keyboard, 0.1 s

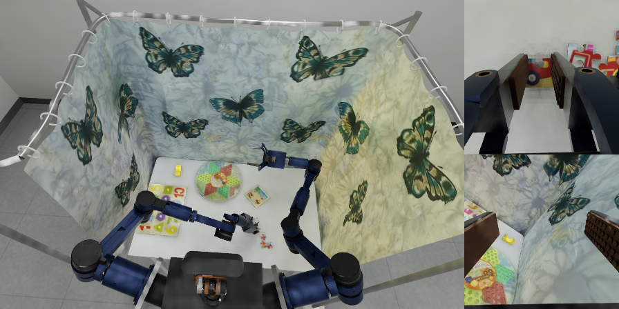R 102 1065 728, -99 1 17, 12 -66 74, 75. L 155 1354 463, 44 88 18, 37 0 -93, 21. Camera 1390, 1 82 57, 100 -2 0

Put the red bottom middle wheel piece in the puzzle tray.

L> w6 q1 x3
